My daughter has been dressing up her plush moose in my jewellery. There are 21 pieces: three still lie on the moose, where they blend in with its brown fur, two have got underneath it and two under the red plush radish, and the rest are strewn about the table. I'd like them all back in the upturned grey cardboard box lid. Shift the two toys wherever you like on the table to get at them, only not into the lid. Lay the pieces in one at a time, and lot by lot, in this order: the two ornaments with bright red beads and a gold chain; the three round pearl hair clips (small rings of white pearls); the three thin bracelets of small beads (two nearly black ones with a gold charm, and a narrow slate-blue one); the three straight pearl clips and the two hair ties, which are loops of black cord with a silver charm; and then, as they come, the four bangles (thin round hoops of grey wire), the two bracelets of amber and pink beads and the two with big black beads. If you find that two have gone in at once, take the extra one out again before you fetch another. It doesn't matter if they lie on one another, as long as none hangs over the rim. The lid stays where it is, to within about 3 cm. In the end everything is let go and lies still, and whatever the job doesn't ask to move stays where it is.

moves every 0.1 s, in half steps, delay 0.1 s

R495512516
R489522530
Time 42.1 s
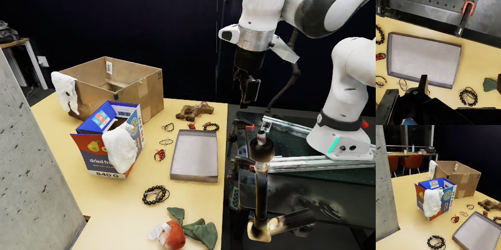C535 R538580399497599515508515401089e651473410

R480540553499508502500
R472552573499514502500
R470554576499518502500
R468556577499524502500
R467558576497528503500
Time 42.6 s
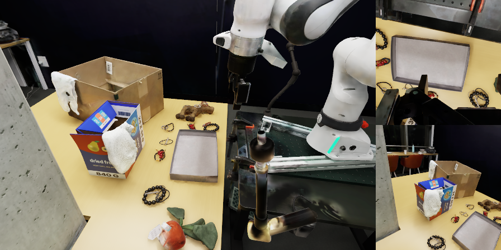C535 R536586408498599513500513401089e646472410

R466558578497532503500
R467560579497534503500
R466562580497534503500
R464560579497536503500
R462560579497536503460
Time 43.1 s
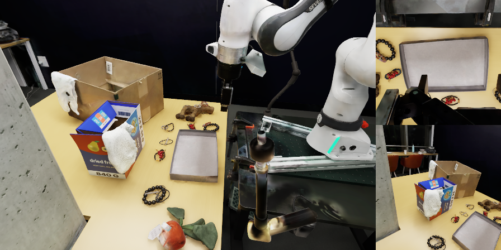C535 R531597422499599511481511402089e634471413

R459558580499536502460
R457558579499536502462
R456558580499536502472
R456560580497536503481
R455560582497536503490
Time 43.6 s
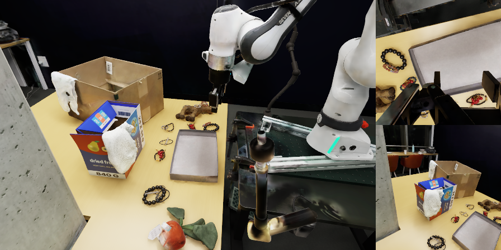C535 R527606434501600509461508408058e623472418

R456560583497536503500
R456562583497536503500
R456562583499534502500
R456562583497534500500
R456562583497536500500
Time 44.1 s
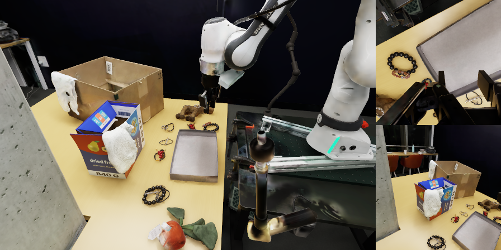C535 R522618450501600506440505420048e608477426

R455562584497536503500
R455564582497536503500
R456564580496536502500
R456564577495538503500
R454566579495538503500
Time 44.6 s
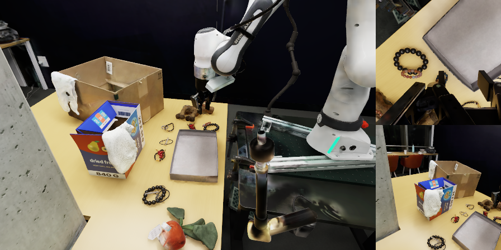C535 R517628463502600504426504433048e598483434

R454568579495538503500
R456568577495538503500
R458568571495530503500
R460562563497522503500
R466554552497514503500
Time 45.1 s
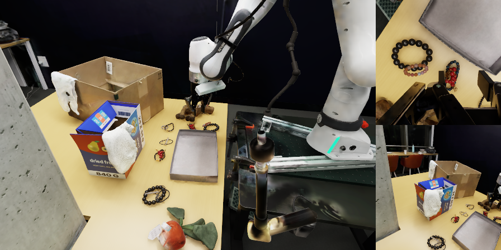C535 R511640478501600501413501451048e588493442

R469544542499512502500
R472534534499510502500
R477524528500508503500
R481520523499506502500
R484518520
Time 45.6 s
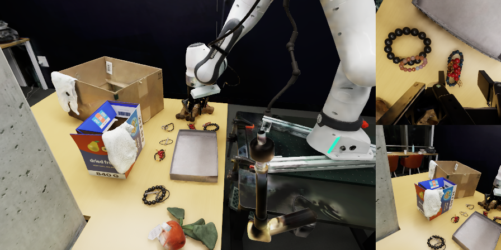C535 R508647484501600500411501455048e582500447

R486518520
R488518518
R488518518
R489516517
R489512514
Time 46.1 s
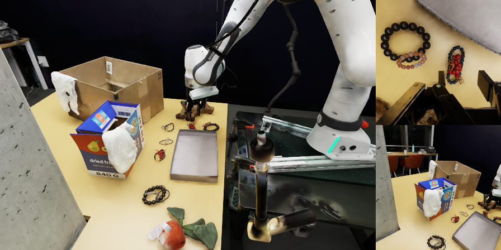C535 R507649487501600500410501456048e581502448

R491508511
R494504508
R495502506
R495502506
R496502505
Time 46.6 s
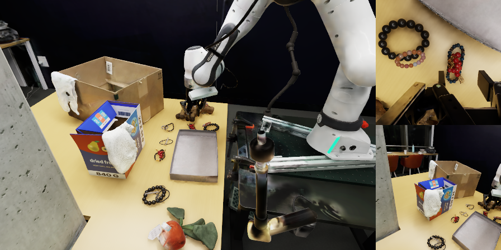C535 R506650488501600500410501457048e580504449

R497502503
hold
hold
hold
hold
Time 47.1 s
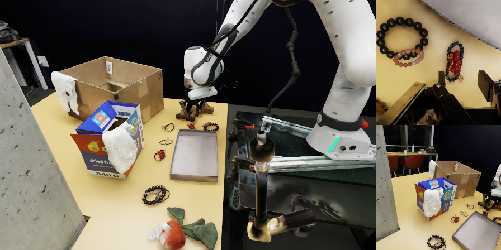C535 R506651488500600500410500457048e580505449

hold
R499520504
R495540509
R495558509
R494566508
R492558507
R491550505
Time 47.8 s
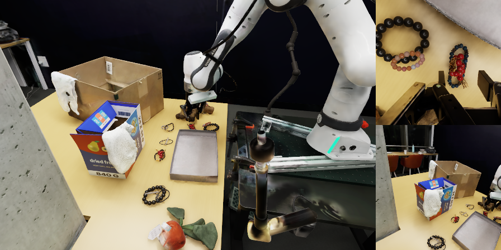C535 R506658489502600499410501457048e577509451

R491540505
R491530505
R491524505
R492522504
R492518504
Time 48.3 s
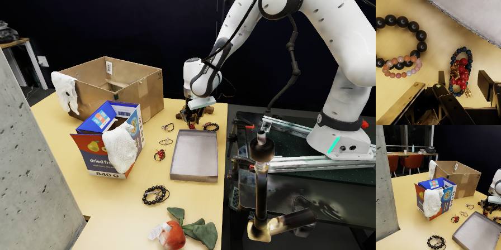C535 R506664489502600499410501457048e575514452

R495518503
R496518502
R497516500
R500514500
R497510500
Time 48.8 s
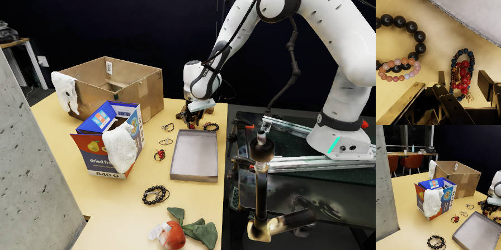C535 R506667489502600499410501457048e574516453

R497506500
R496502502
R496502502
R496500502
R496502502
hold
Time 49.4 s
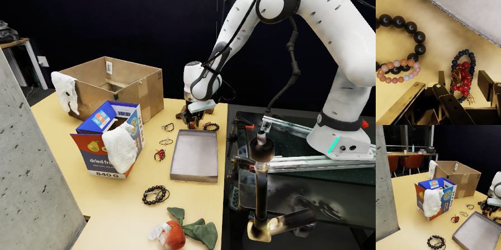C535 R506668489501600499410501457048e573517453

hold
hold
hold
hold
hold
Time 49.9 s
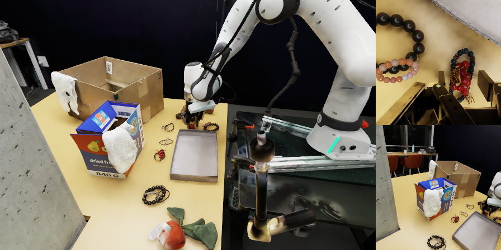C535 R505669489500600500410500457048e573517453

R501498498500500500460
R501498498500500500460
R501498498500500500460
R501498498500500500465
R501498498500500500473
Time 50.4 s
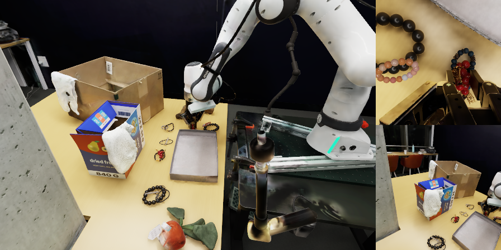C535 R505669489500600500410500457027e573517453

R501498498500500500473
R501498498500500500473
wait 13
R501486498
R500472500
R500446500
R500424500
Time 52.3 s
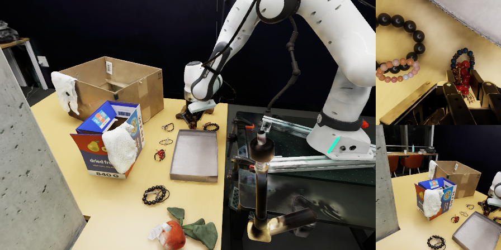C535 R505667489500600500410500457027e574516453

R504416498
R507414495
R511438493
R511464493
R509486492
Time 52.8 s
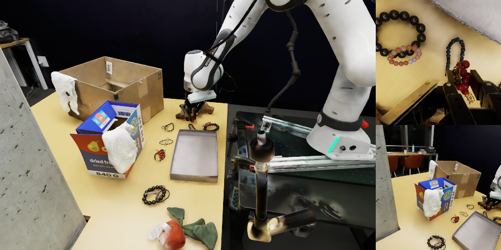C535 R504654490498600501410499457027e578508450

R508498493
R504500495
R503498497
hold
R497496500
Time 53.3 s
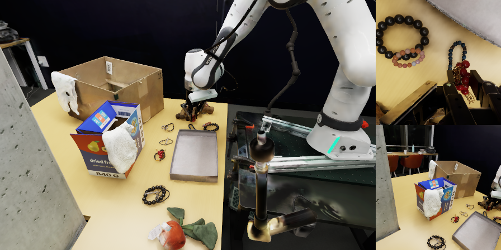C535 R506654489500600500410500457027e579506450

R496496502
R495498503
R495500503
R496502502
R497502500
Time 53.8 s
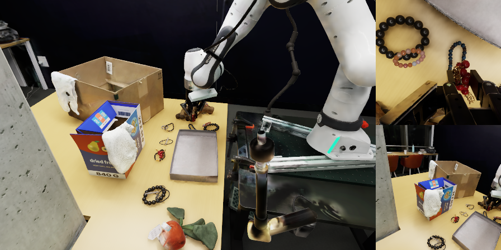C535 R506653489500600500410500457027e579506450

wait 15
R495502483
R494504467
R491508438
R490510417502504501490
R493510417502506501490
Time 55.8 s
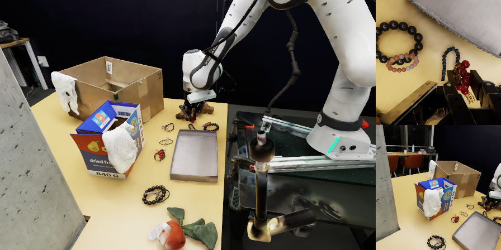C535 R504654484501600499410500456027e577506448

R495508411503508503490
R496508412503508503490
R498506413503508503490
R502502440503508503490
R505510453503508503490
